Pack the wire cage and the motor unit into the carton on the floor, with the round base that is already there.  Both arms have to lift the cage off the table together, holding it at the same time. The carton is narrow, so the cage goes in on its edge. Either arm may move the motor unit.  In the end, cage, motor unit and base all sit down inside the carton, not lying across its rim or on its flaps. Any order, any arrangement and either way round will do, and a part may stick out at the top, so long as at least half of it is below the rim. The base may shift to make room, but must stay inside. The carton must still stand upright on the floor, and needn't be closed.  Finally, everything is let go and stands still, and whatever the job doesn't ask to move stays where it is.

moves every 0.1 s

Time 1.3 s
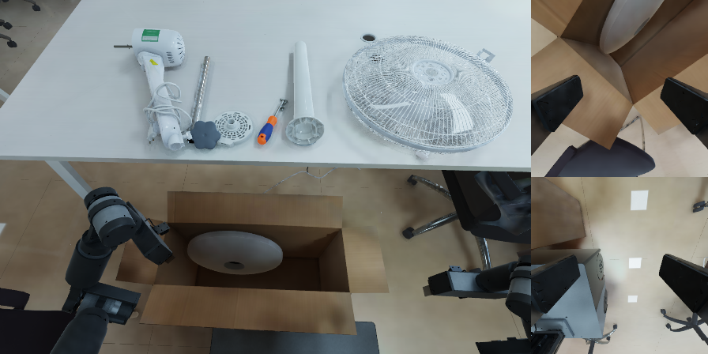C560 R624703273499600498600500495086e652675237 L422691300502600497570497429086e394661264

L502491508503498499500e503497504
L509468528512494496500e510489513
L516436549523489492500e519477523
L520409557530485487500e527466529
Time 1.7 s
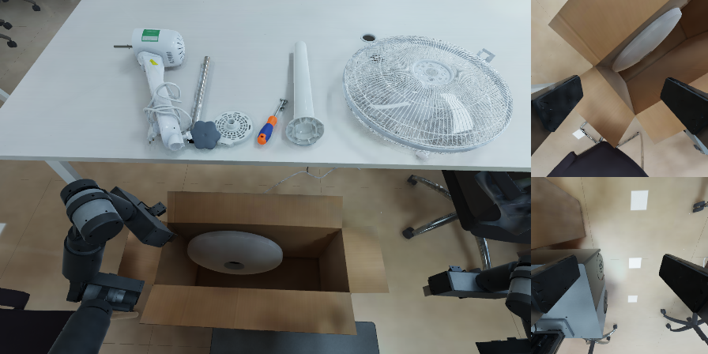C560 R624703273499600498600500495086e652675237 L426671315510597522578506438086e399654270

L522390553532484483500e532457530
L520386539530485481500e532452526
L517391525528487481500e531453520
L512413512521491484500e525461513
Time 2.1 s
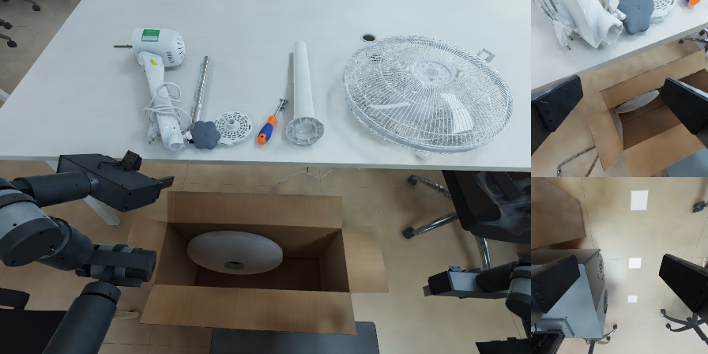C560 R624703273499600498600500495086e652675237 L434626329525574562591504458086e412636279

L507447504512495489500e516475507
L504479501505498496500e507490502
L502496500
hold
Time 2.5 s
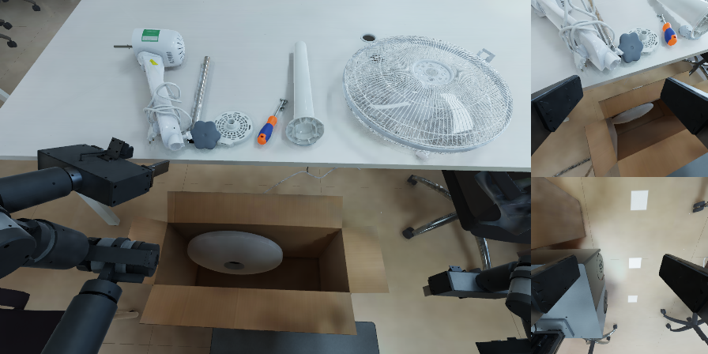C560 R624703273499600498600500495086e652675237 L435616329528567568592501461086e415631281

hold
hold
L501500504499498498500e502500500
L502499512498495496500e504499501
L503498523498491494500e506498501
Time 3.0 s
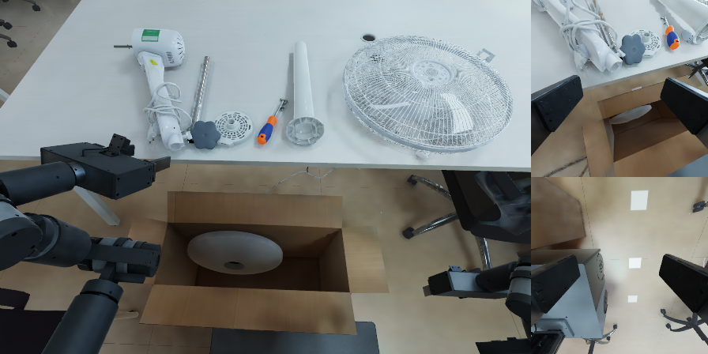C560 R624703273499600498600500495086e652675237 L435616333527568568594496467086e416630281

L503498534497487493500e508497502
L501500543497482492500e511496502
L497501549498479493500e513496502
L492504552499478496500e514495502
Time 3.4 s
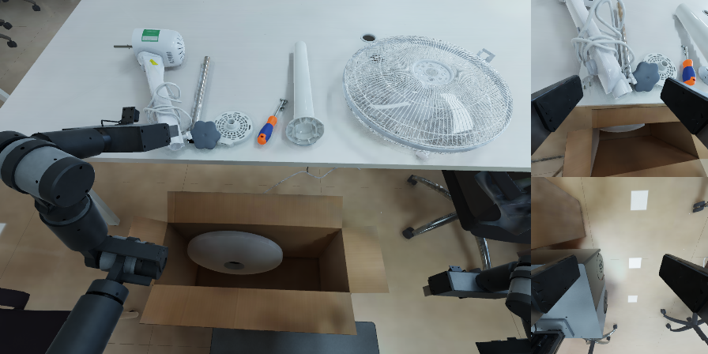C560 R624703273499600498600500495086e652675237 L435617352514569571599485495086e421629282

L487506554501477499500e515495502
L484506552503477503500e516495501
L483504547505479506500e516495501
L483501542507482508500e515496501
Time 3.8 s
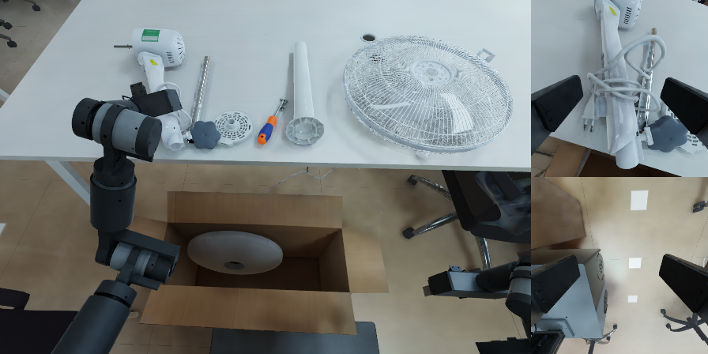C560 R624703273499600498600500495086e652675237 L429619374487564576596489527086e427627282

L485499536507485510500e514496500
L488496530507488511500e512496500
L492495523507492511500e510497500
L495495516505495508500e507499500
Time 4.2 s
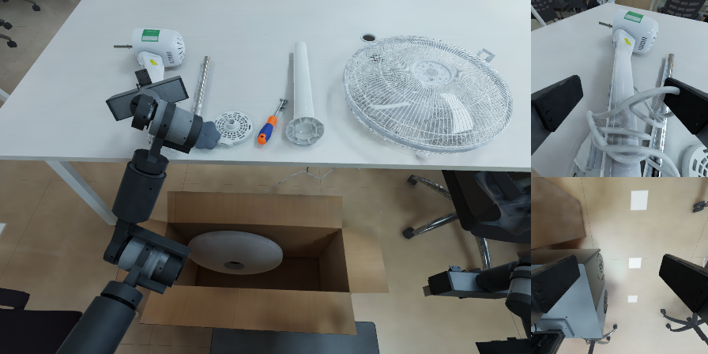C560 R624703273499600498600500495086e652675237 L424617386466553578591499541086e432625282

L498496509503498504500e505498500
L500499503e502500500
hold
hold
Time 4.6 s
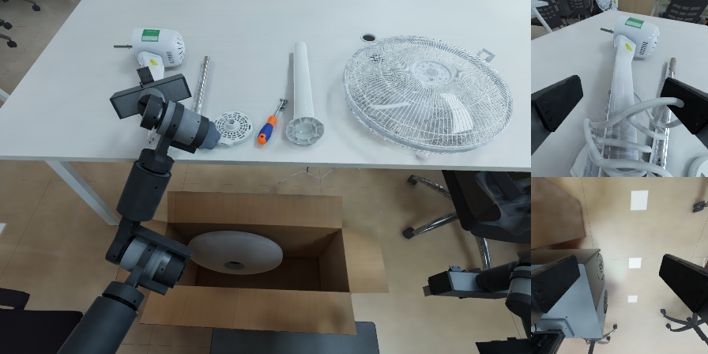C560 R624703273499600498600500495086e652675237 L424617387463550578591500542086e433625282

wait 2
L498504504
L496508508
L495509509501500501500
L495509509
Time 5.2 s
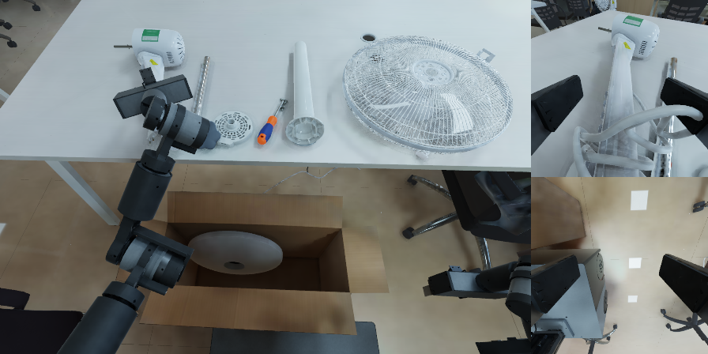C560 R624703273499600498600500495086e652675237 L423620391464549579591500541086e432626282

L495509508e489500501
L495509508e488500501
L494509508
L497505505
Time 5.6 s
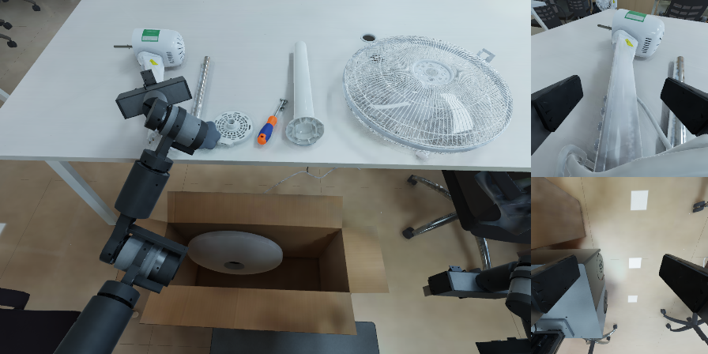C560 R624703273499600498600500495086e652675237 L421623394463549579591501542086e429626282

L497504504
L496505505501500500500
L496505505
L497506505
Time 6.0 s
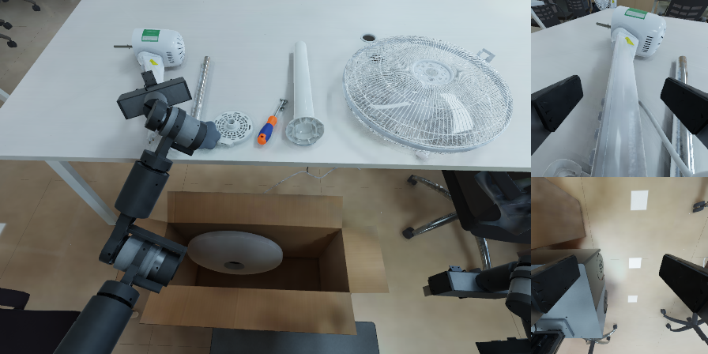C560 R624703273499600498600500495086e652675237 L420625396464548580591500541086e428626282

L497505505
L497504504e492500500
L498503503501500501500e492500500
L497503503
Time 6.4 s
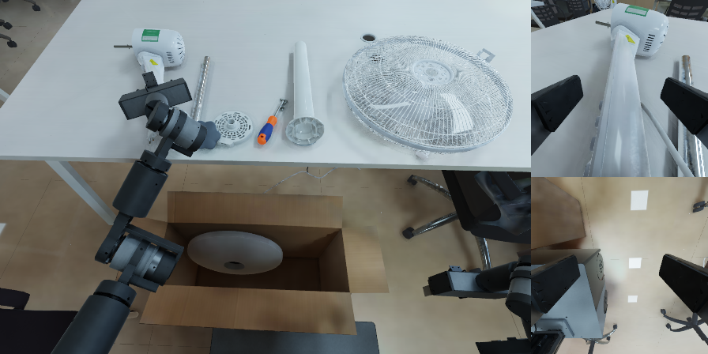C560 R624703273499600498600500495086e652675237 L420627398463548580591500541086e427626282

L498503503
L498503503
L498503502
L498502502
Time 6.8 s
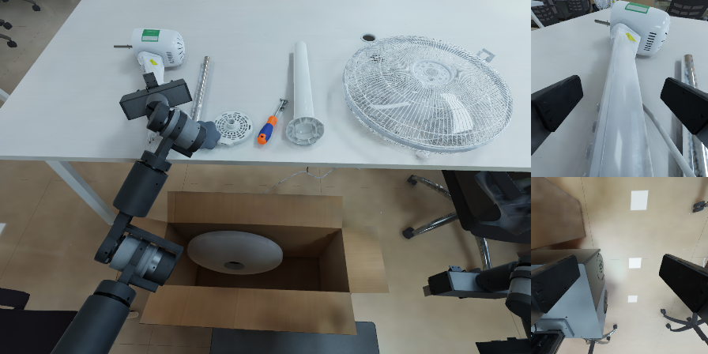C560 R624703273499600498600500495086e652675237 L419629399463548580591501541086e426626282

L499502502
L498501502
L498501501
L499501501
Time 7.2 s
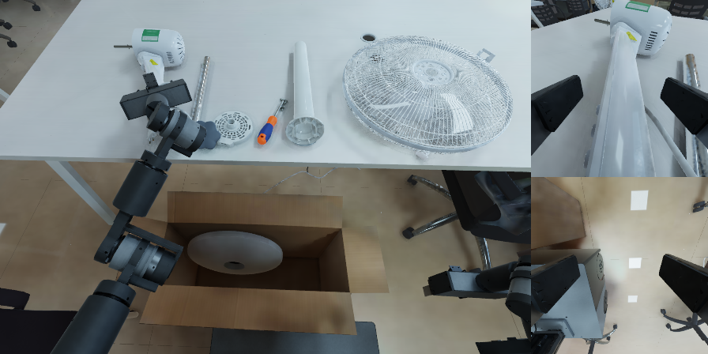C560 R624703273499600498600500495086e652675237 L419629399463548580591501541086e426626282

L499502502
L499502502
L499501501
L499501501
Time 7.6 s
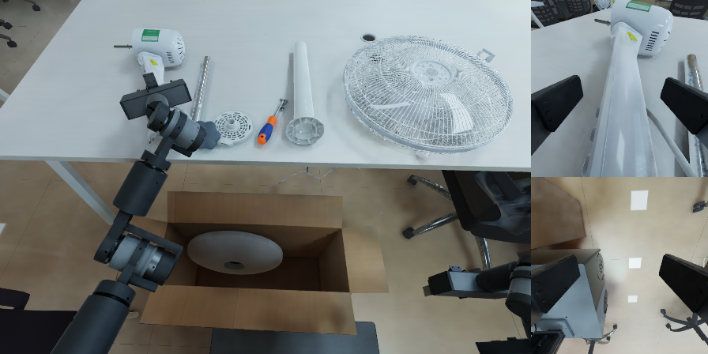C560 R624703273499600498600500495086e652675237 L418629400463547580591501542086e426626282

L499501502
L498502502e495501500
L499502501e494502500
hold
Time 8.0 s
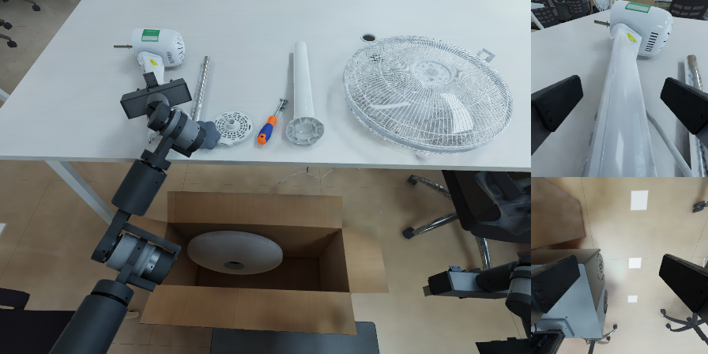C560 R624703273499600498600500495086e652675237 L418629401463547580591501541086e425625283

L499501500501501500460
L499501500501501500460
L499501500500500500460
L499501500500500500460
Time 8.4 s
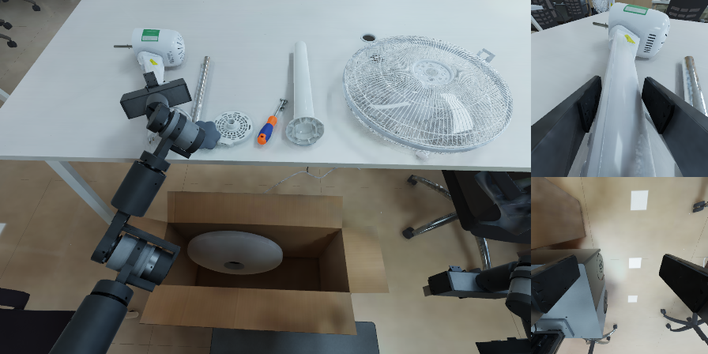C560 R624703273499600498600500495086e652675237 L418629401464546581592501540043e425626283

L500501500500500500460
L500501500500500500460
L500501500500500499460
hold
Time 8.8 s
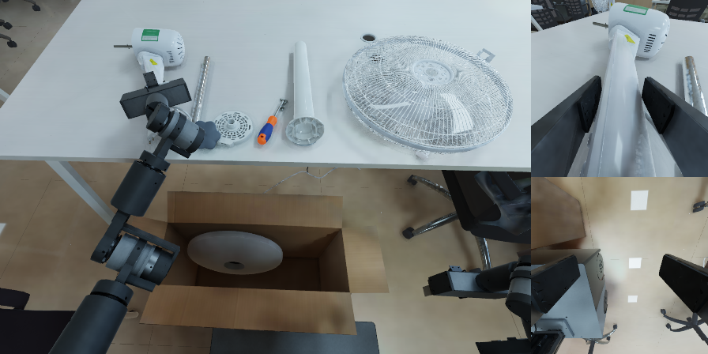C560 R624703273499600498600500495086e652675237 L418629401464546581592501540043e425626283

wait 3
L500496496
L500492492
L501491491
L500490491
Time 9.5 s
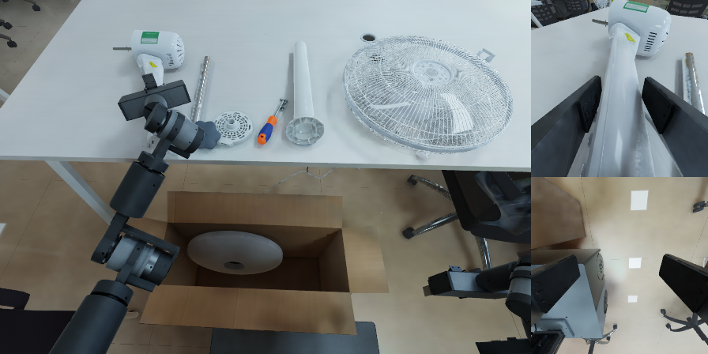C560 R624703273499600498600500495086e652675237 L419628398464548580591501540043e424627282

L500488491
L500488491
L501487491
L500489493
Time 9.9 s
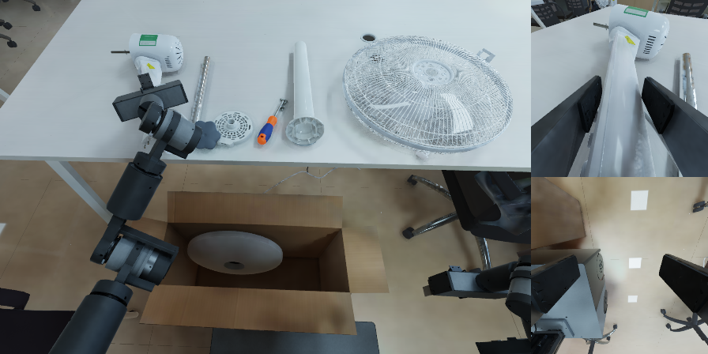C560 R624703273499600498600500495086e652675237 L419626394464549579591501541043e424627282

L500487493
L500485492
L501484492
L501485492
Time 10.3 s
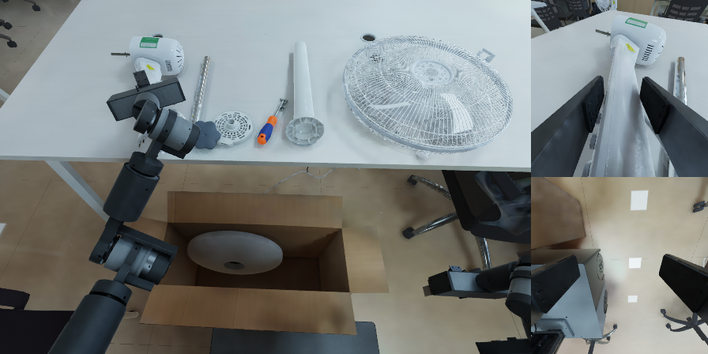C560 R624703273499600498600500495086e652675237 L419621390464549579591500541038e423626282

L501487491501500501462
L501486491501500501463
L501485491501500501464
L500487493501500500464
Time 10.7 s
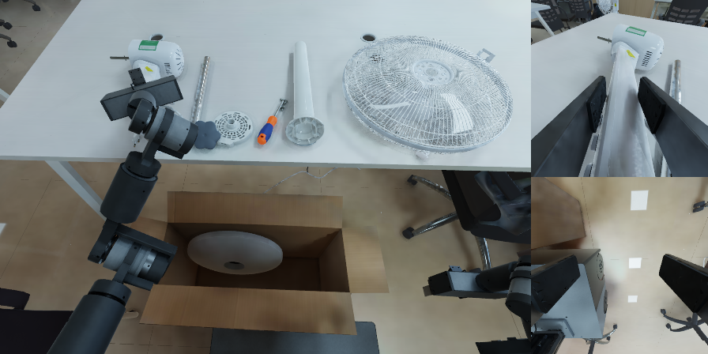C560 R624703273499600498600500495086e652675237 L419616386463549579591500542033e423625283

L500492497501500500467
L500496500501501501468
L500497500501501501468
L500497500501500500468
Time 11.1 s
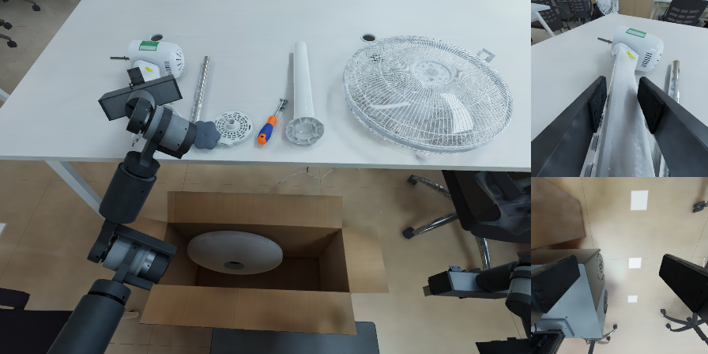C560 R624703273499600498600500495086e652675237 L419615386464549579591500542033e423625283

L500497500
L500497500
hold
hold
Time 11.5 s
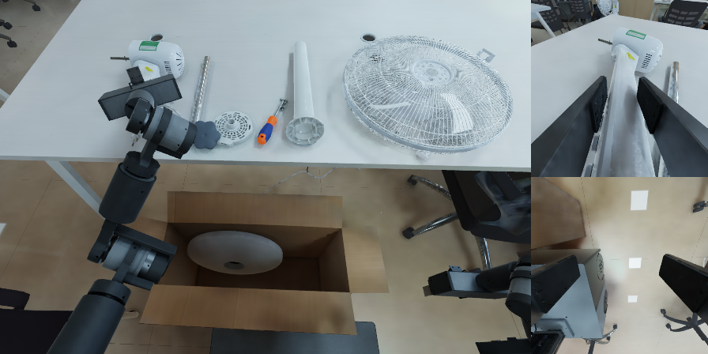C560 R624703273499600498600500495086e652675237 L419615386464548580591500542031e423625283

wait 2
L497503504500501500490
L494506507
L494507507500501500490
L494508506
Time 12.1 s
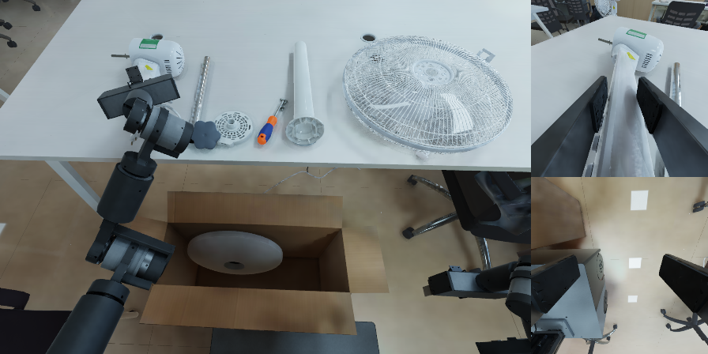C560 R624703273499600498600500495086e652675237 L418616389465547581592500540031e422626282

L496506504
L497506503499501500490
L496507503
L496507503
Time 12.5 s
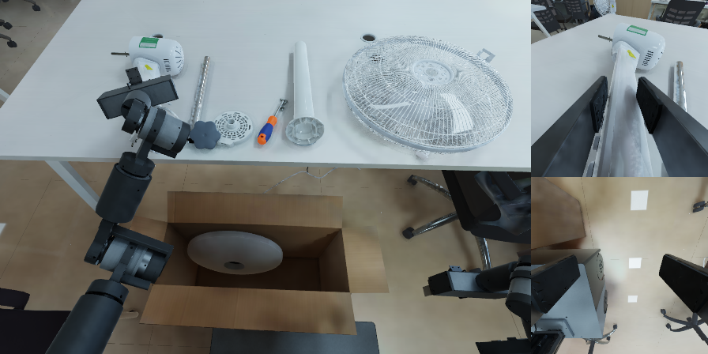C560 R624703273499600498600500495086e652675237 L416618390466548581592500539030e421627282

L497507503500501500490
L497506502e502507499
L497506502e503505500
L498506502
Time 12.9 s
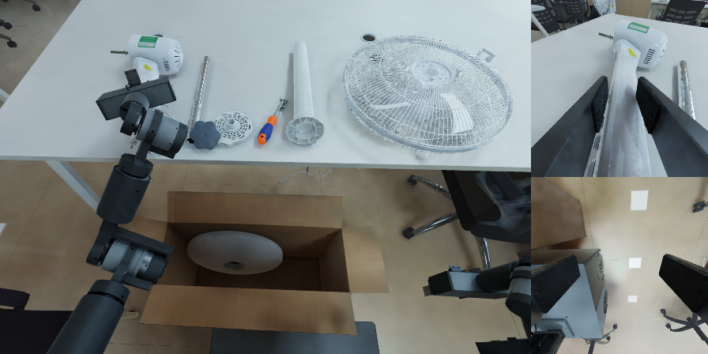C560 R624703273499600498600500495086e652675237 L414620391466547581592500539029e421629282

L499504501
L499504501
L498505501499501500490
L499505501
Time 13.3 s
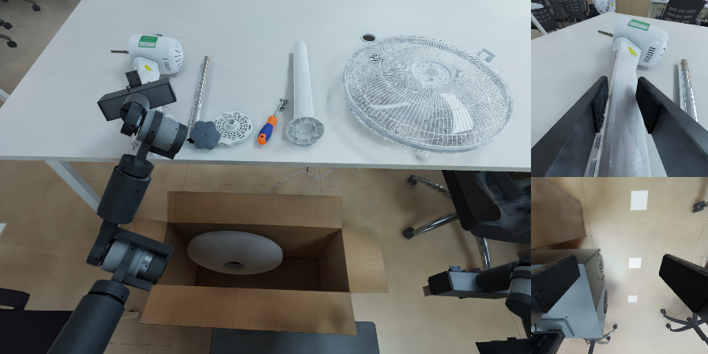C560 R624703273499600498600500495086e652675237 L414621392467548581592499538029e421630282

L499504501
L499504500
L499504500
L499504500
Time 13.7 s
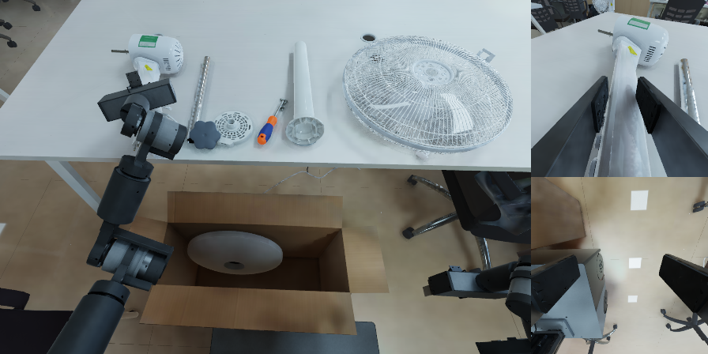C560 R624703273499600498600500495086e652675237 L414622392467547582593499538029e420630282

L499504500
L499504501
L499504501
L499504500e503506499
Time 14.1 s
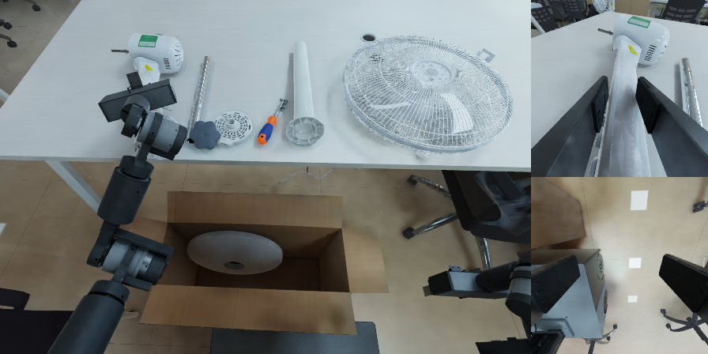C560 R624703273499600498600500495086e652675237 L414623393467547582593500538029e420631282

L499504500e503506499
L499504499
L500504499
L500505500
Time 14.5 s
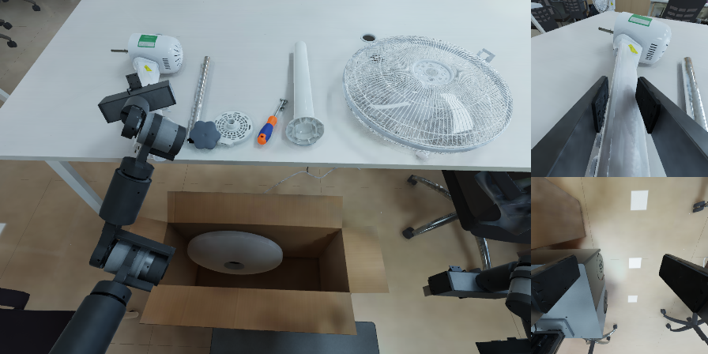C560 R624703273499600498600500495086e652675237 L413624392467547582593500538029e421632282

L500504500500501500540
L500502499500501500540
L500503499499500500540
L500503500499500500518
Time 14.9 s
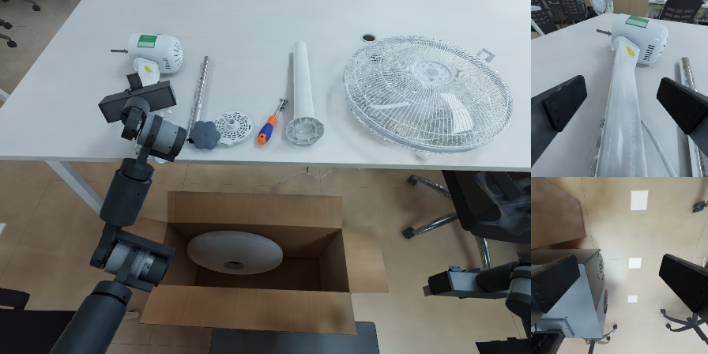C560 R624703273499600498600500495086e652675237 L414624393468547582593500537081e421632282

L500502500500500499508
hold
hold
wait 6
L500503500499500500500
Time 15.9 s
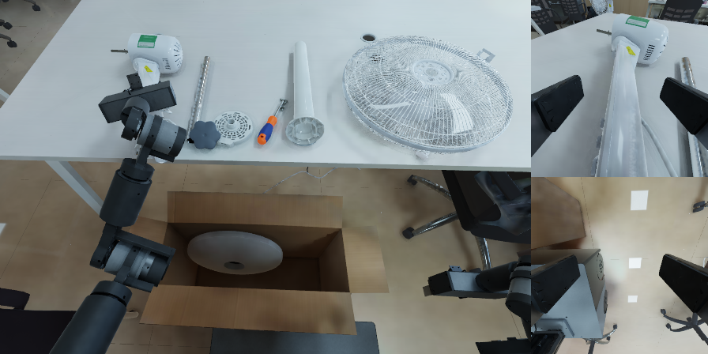C560 R624703273499600498600500495086e652675237 L414624393468547582593500536085e421633282

L500506501
L500506501499500500500
L500506501
L500505501499499499500
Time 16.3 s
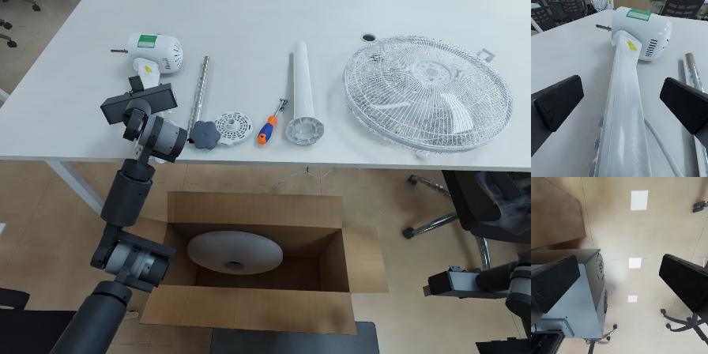C560 R624703273499600498600500495086e652675237 L413627393467548581593501537085e421633281

L500505501
L500503501
L501504501499500500500
L501504500
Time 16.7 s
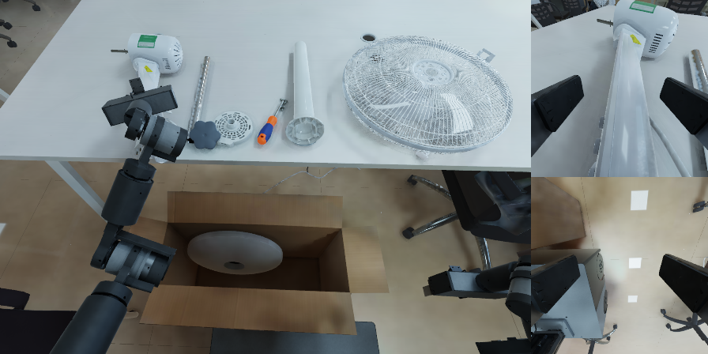C560 R624703273499600498600500495086e652675237 L413628393466549580593501538085e421633282

L501503500
L501502501
L501502501
L501502500499500499500
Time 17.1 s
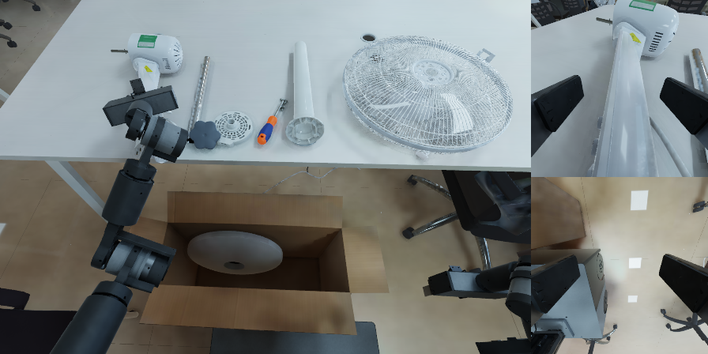C560 R624703273499600498600500495086e652675237 L413629393467550580593501538085e421633281

L501503500
L501502500
L501502501
L500502501
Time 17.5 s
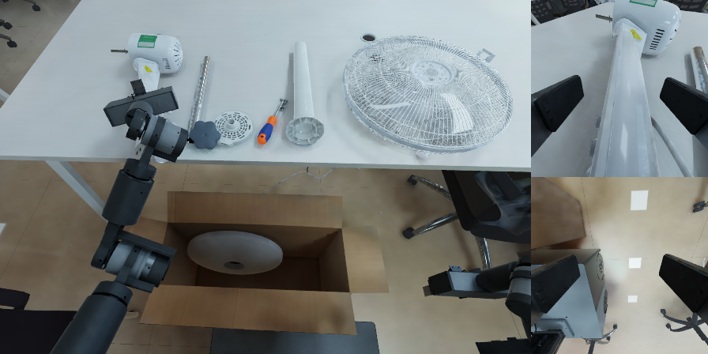C560 R624703273499600498600500495086e652675237 L413630393467550580593501538085e421633281

L500502500
L501503500
L501503501499500500500
L501503501
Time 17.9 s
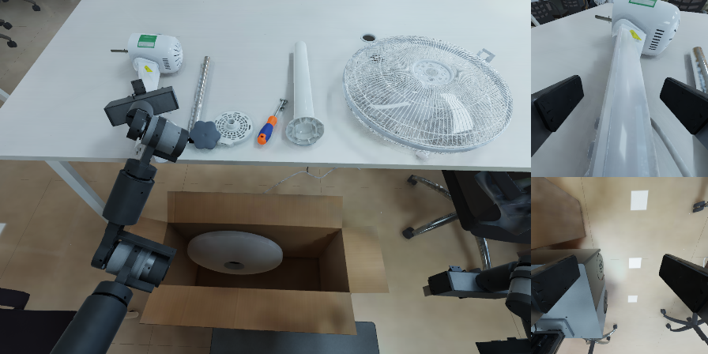C560 R624703273499600498600500495086e652675237 L413630394467550580593501538085e421633281

L501502500500500499460
L501501500500500499460
L501501500499500500460
L500502500499500500460
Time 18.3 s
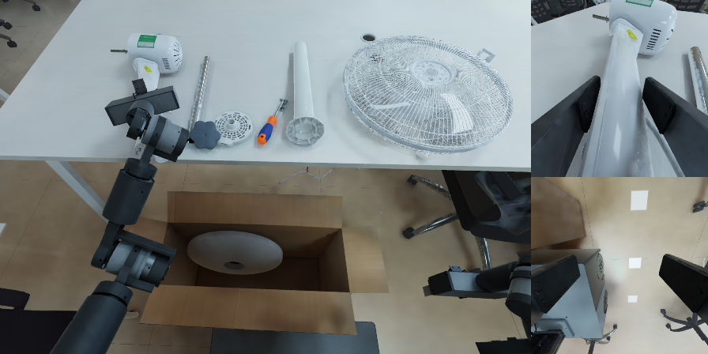C560 R624703273499600498600500495086e652675237 L414630394468550580593501537044e421633282

L500502499500500500460
L500501499500500500460
L500501499499500500460
hold
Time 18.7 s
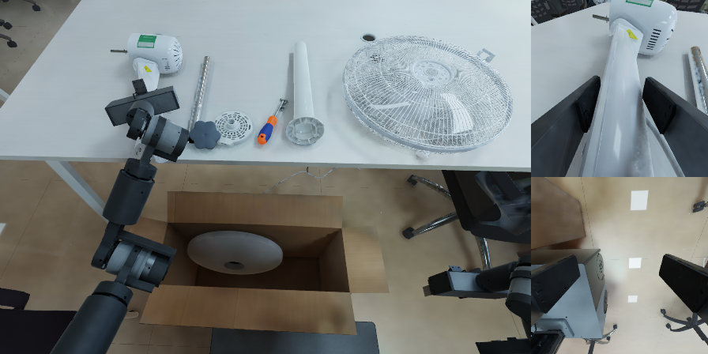C560 R624703273499600498600500495086e652675237 L414630394468550580593501537045e421633282

hold
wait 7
L500496497
L500491494
L501488493
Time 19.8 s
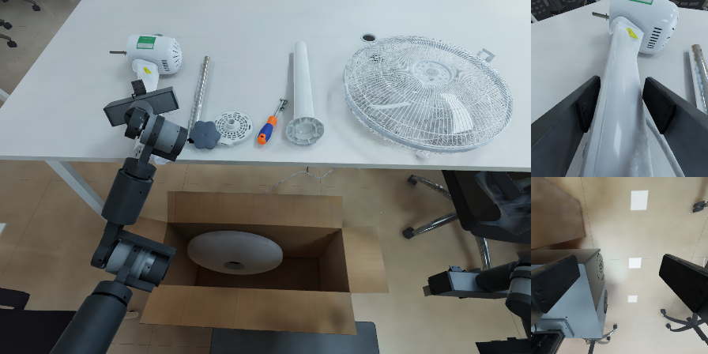C560 R624703273499600498600500495086e652675237 L414630392468552579593501537045e421632282

L501488493
L501486493
L501485494
L500488496
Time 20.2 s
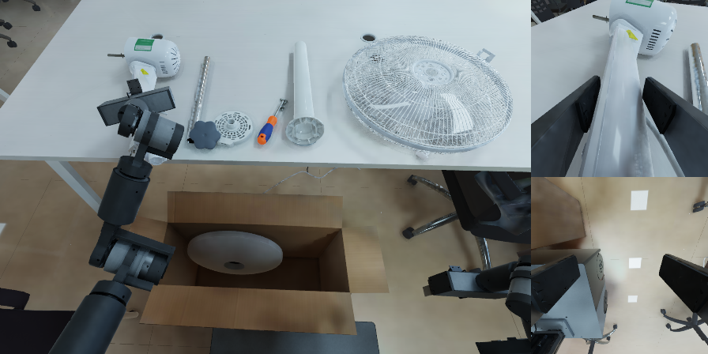C560 R624703273499600498600500495086e652675237 L413627389468554578593502537045e421631282

L501487496
L501484494
L501482494
L501482495
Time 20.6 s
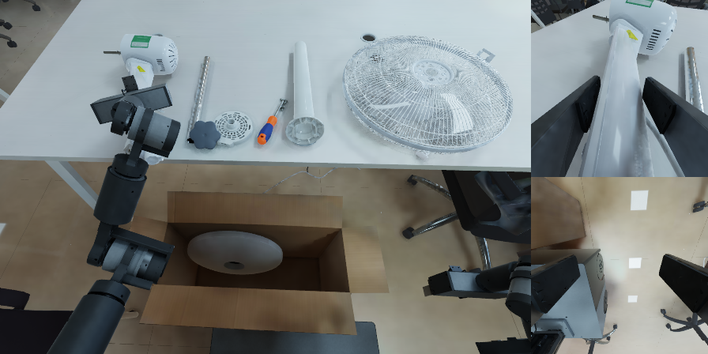C560 R624703273499600498600500495086e652675237 L413622386467554578593502537045e421629282

L501483494
L501483494
L501486496
L501491499
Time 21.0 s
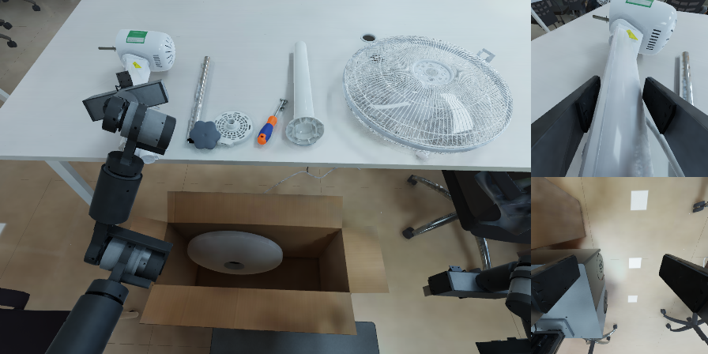C560 R624703273499600498600500495086e652675237 L413618384467554578593502537045e421627282

L501495501
L501495501
L501495501
L501495501
L501495501
L500497500
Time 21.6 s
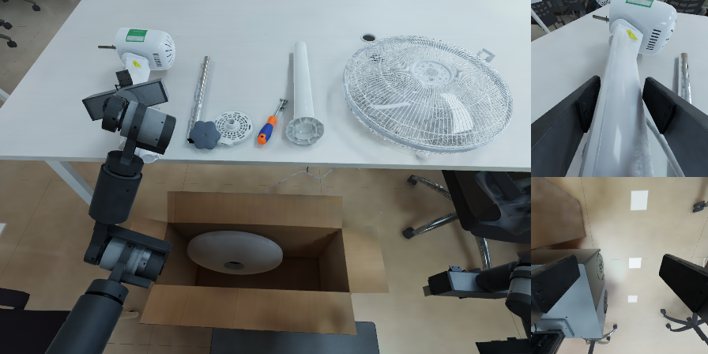C560 R624703273499600498600500495086e652675237 L413617384468553578593502537045e421626282

hold
hold
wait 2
L497499495500502498490
L494498490499504496490
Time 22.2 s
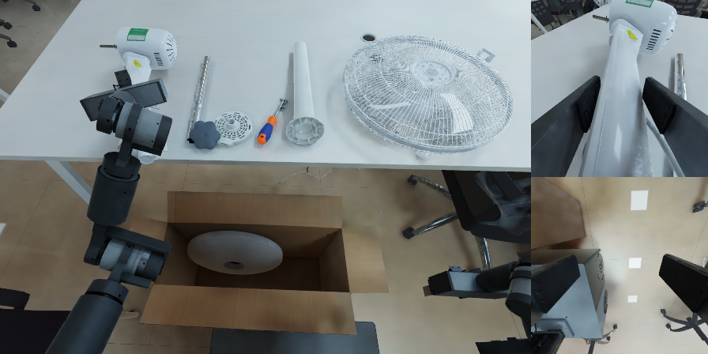C560 R624703273499600498600500495086e652675237 L414616383471554579594500535045e420627282

L493498489499505495490
L492498489499505495490
L493499489498505496490
L494499491499504497490
